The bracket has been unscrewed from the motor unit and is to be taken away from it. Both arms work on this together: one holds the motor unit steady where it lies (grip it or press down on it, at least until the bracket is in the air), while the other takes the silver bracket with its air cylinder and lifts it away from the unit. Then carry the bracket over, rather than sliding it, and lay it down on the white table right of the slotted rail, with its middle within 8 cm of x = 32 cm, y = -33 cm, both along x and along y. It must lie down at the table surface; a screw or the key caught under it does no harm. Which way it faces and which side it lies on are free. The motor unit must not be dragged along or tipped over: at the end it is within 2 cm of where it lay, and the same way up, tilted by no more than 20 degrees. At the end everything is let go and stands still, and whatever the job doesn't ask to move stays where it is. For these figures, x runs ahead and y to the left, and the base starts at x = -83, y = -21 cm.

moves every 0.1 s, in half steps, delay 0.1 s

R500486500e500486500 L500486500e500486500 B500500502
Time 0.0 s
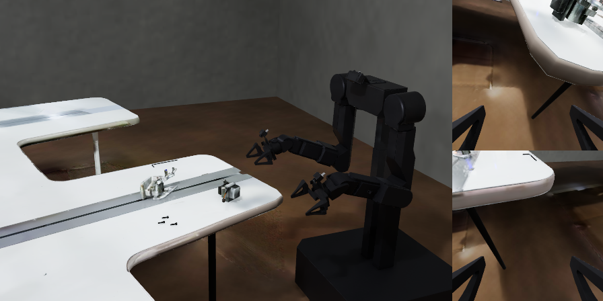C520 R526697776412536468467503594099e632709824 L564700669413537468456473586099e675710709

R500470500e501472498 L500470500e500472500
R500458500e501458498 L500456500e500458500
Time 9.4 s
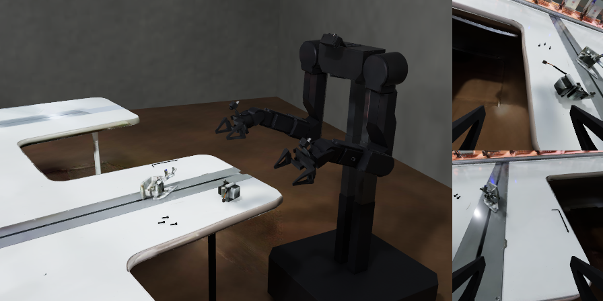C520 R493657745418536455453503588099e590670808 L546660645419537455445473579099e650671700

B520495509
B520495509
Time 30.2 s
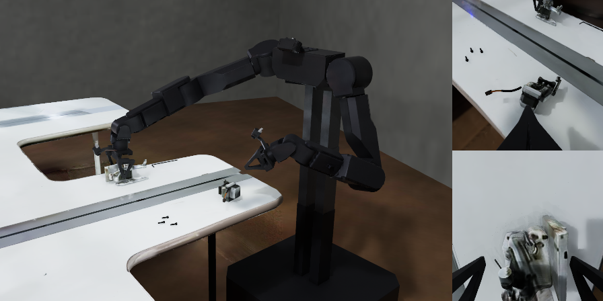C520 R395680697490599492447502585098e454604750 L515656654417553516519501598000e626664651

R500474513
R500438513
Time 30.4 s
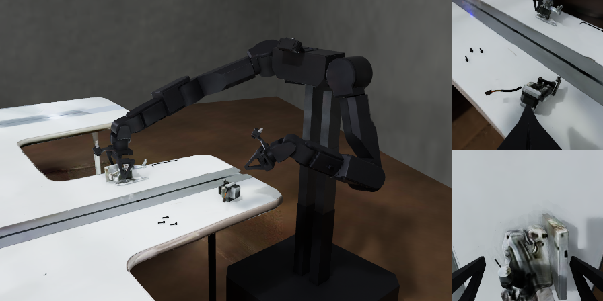C520 R396680697491599493447502585098e454603750 L515656654417553516519501598000e626664651

R500406513
R490388512498498506500
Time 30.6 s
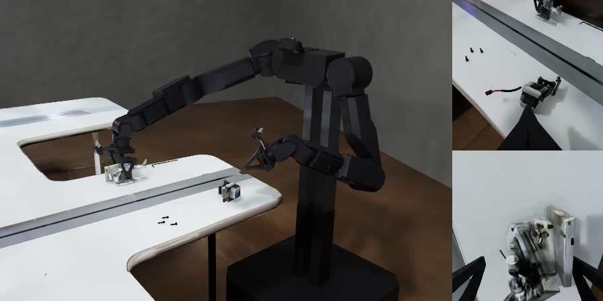C520 R399677697494600494448501585098e453602753 L515656654417553516519501598000e626664651

R489390504496498507500
R495424503498496506500
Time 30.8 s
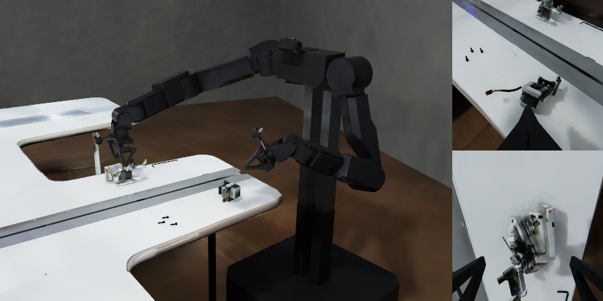C520 R398669698493600494448501585098e452599756 L515656654417553516519501598000e626664651

R495448503498496506500
R492466509
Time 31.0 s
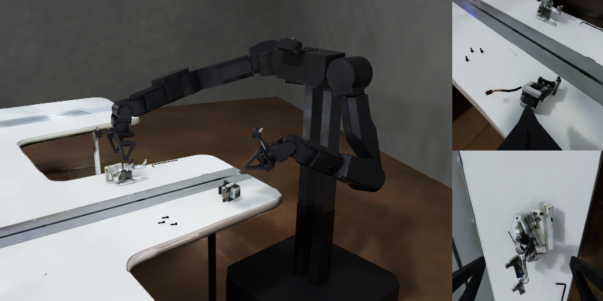C520 R398662697493599493447502585098e452596758 L515656654417553516519501598000e626664651

R489474509
R488476511
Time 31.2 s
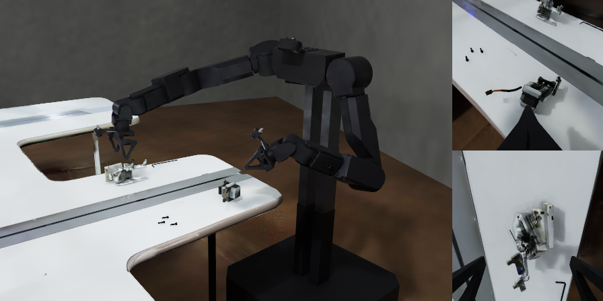C520 R399661697492599493446502584098e452596759 L515656654417553516519501598000e626664651

R488476511
R488476511
R488478511
R488478511
